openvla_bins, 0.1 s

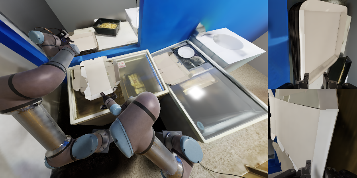R -324 55 766, -64 -34 69, 27 74 61, 23. L -619 -468 772, 9 -41 91, -27 -89 -38, 30. Camera 749, -1 -46 -89

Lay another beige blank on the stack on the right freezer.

128 127 127 131 125 130 1 128 128 128 128 128 128 87
